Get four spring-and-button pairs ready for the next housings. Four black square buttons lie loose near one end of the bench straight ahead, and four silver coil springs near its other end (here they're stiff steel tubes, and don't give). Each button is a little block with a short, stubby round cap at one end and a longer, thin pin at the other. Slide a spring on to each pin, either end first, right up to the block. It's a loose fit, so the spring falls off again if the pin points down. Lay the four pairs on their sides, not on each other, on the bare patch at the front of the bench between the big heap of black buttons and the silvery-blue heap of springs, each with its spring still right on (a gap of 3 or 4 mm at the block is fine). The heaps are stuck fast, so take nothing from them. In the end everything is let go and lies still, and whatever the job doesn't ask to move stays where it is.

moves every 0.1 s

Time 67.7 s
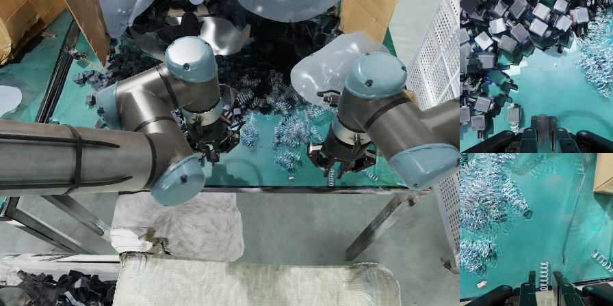C560 R545674331500600499598500482024 L479673343500600500600500496016

R501507498 L499505500
R501507498 L499505499
R501506498 L499505499
R501506498 L499505499
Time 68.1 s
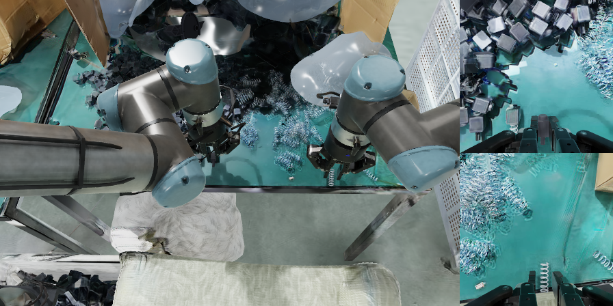C560 R545675331500600499598500482024 L479674343500600500600500496016

R501506498 L499505499
R501506498 L499505499
R501506498 L499505500
R501506498 L499505500
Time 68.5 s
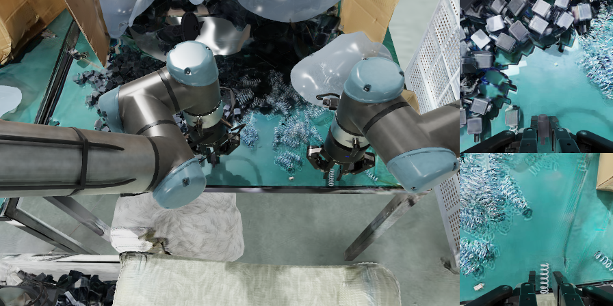C560 R545676331500600499598500482024 L479675343500600500600500496016

R501506498 L499505500
R501506498 L498505500
R501506498 L498504499
R501505498 L498503499
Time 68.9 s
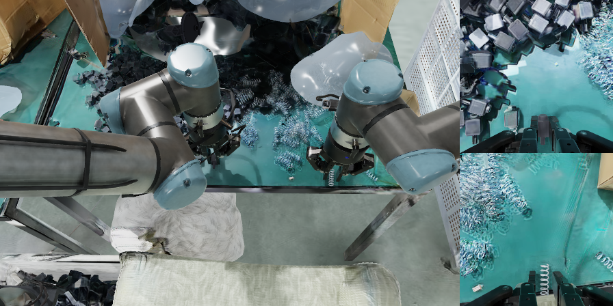C560 R545677331500600499598500482024 L479676343500600500600500496016

R501504498 L498502499
R501504498 L499502500
R501503498
R500502499
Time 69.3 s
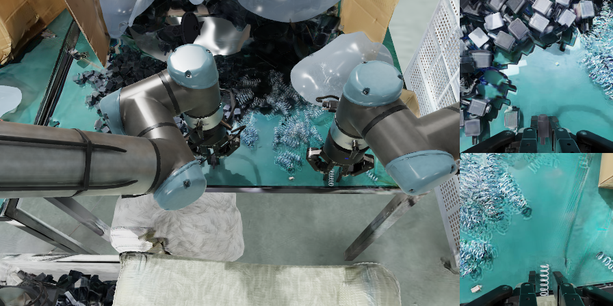C560 R545677331500600499598500482024 L479676343499600500600501496016

hold
hold
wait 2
R500501499500500499476 L499500500500500500514
R500500499500500499476 L500500500500500500512
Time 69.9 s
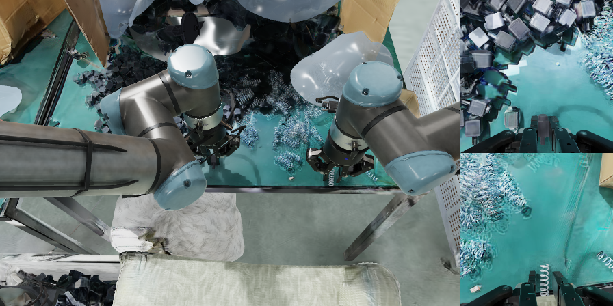C560 R545678331500600499598500482023 L479677343499600500600501496016

R500500500500500499476 L500499499500500500512
L500499499500500500512
R500500501500500500490 L500500499500500500510
R500499501500500500490
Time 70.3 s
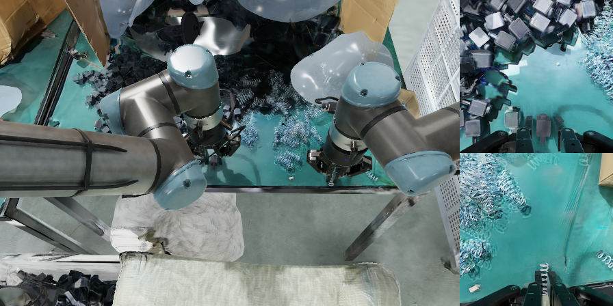C560 R546678330501600499598499482010 L479677343499600500600501496028

R500499501500500500490
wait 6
L500499500
hold
hold
hold
R500494500 L500494501
R500488500 L499488500
R500483500 L499482500
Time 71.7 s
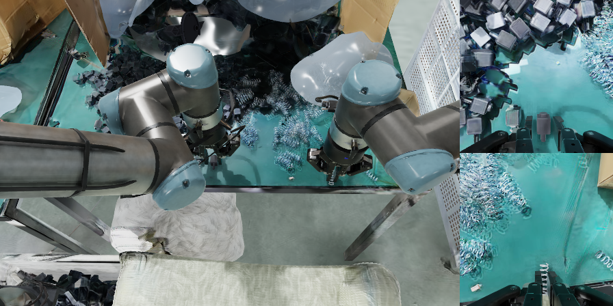C560 R545676331501600499598499482010 L479675343499600500600501496028

R500481500 L500480501
R500479500 L500480501
R500478500 L501480501
R500477499 L501480501
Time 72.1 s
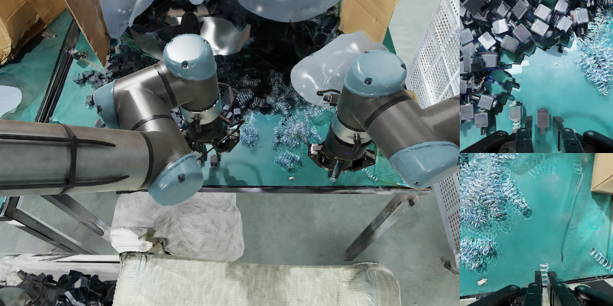C560 R545672331501600499598499482010 L478671343499600500600501496028

R500476499 L501480501
R500475499 L500480501
R500480500 L500483501
R500479500 L500482501
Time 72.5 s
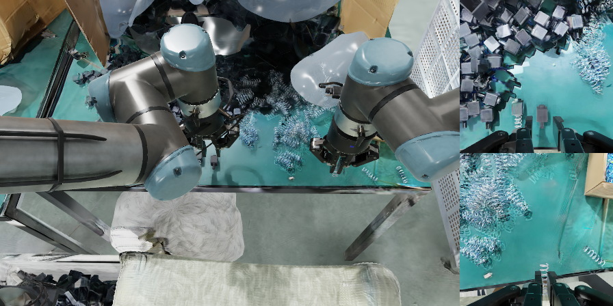C560 R546666330501600499598499482010 L479666343499600500600501496028

R500479500 L500481501
R500482500 L500483501
R500487500 L500487501
R500492500 L500491501
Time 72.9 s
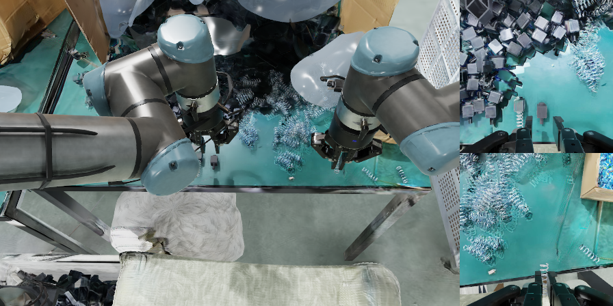C560 R546662331501600499598499482010 L478662343499600500600501496028

R500496500 L501495500
R500498500 L501497500
L501499500
hold
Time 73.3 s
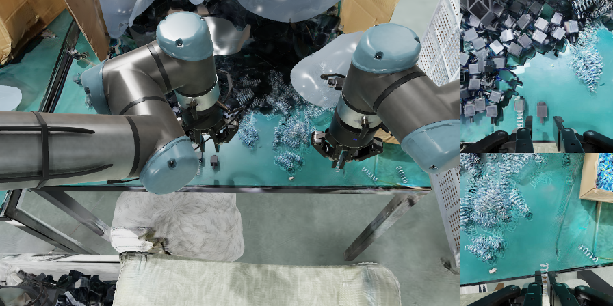C560 R546661331501600499598499482010 L478661343499600500600501496028

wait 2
L493500504500497500500
L473501514500488500500
L442502527500475500500
L405504538500459500500
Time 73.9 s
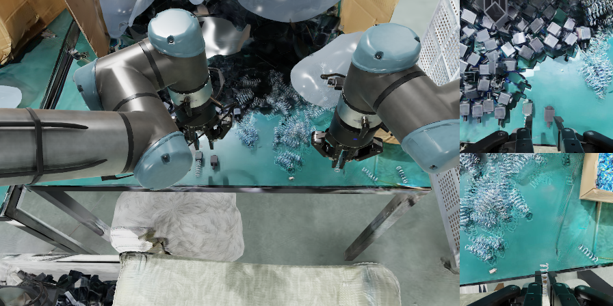C560 R545661331501600499598499482010 L473661346499600500600501505028

L370506544500444500500
L389505535500452500500
L369507529500444500500
L352509518500436500500
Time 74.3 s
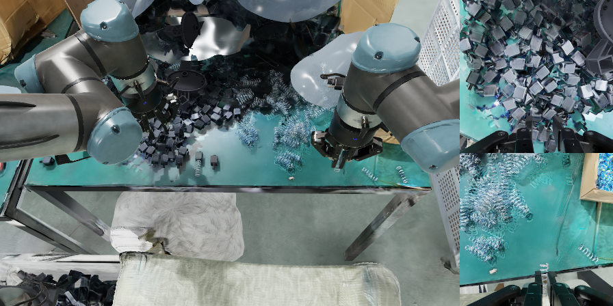C560 R545661331500600499598499482010 L444663355499600500589501546028

L379507511500448500500
L364509500500440500500
L359511487500437500500
L388509485500449500500
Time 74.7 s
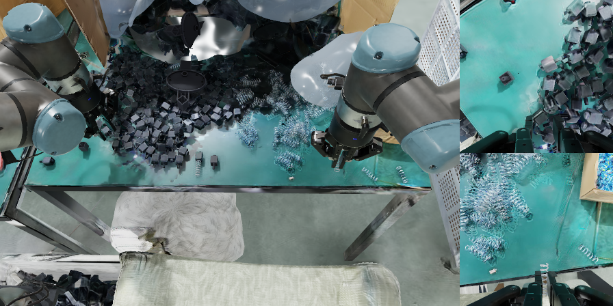C560 R545661331500600499598499482010 L412665357499600500556501583028

L385511475500446500500
L393511468500448500500
L402511465500451500500
L422510468500460500500
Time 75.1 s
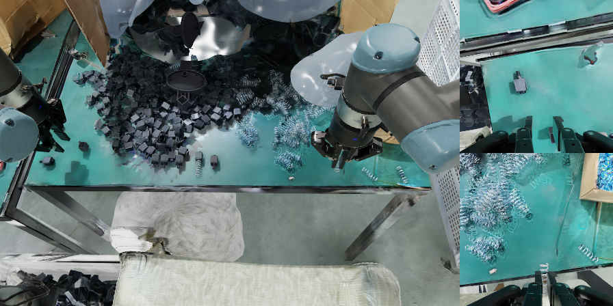C560 R545661331500600499598499482010 L386667351499600499516501599028

L447507477500472500500
L469505485500483500500
L484503492500491500500
L492502496500496500500
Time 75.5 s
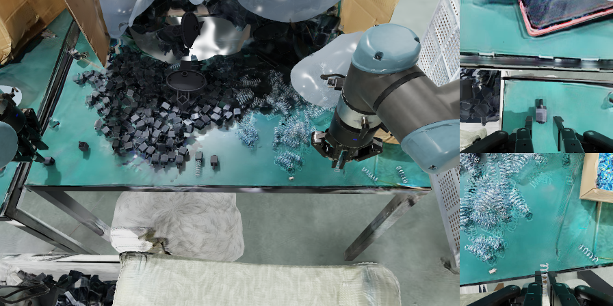C560 R545661331501600499598499482010 L376668346500600499498501600028

L496501498
L498501499
hold
R492499502
R470498509501498500490
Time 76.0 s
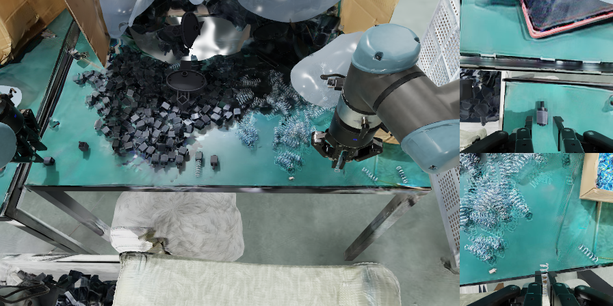C560 R545661330501600499598499482010 L376668346500600499497501600028

R437499516501496500490
R398500521501494501490
R364506517500492501490
R384506511500493500490
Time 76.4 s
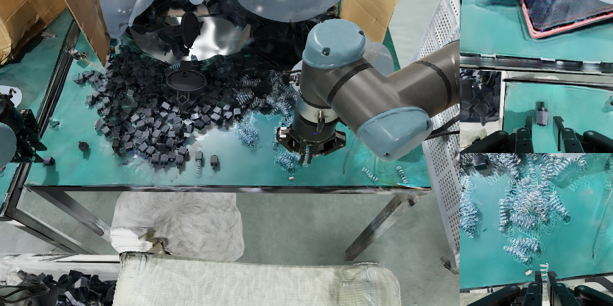C560 R525661335500600499599499486010 L375668346500600499497501600028

R369513500500492500490
R366518488500492500490
R394516487500493500490
R398518480500494500490
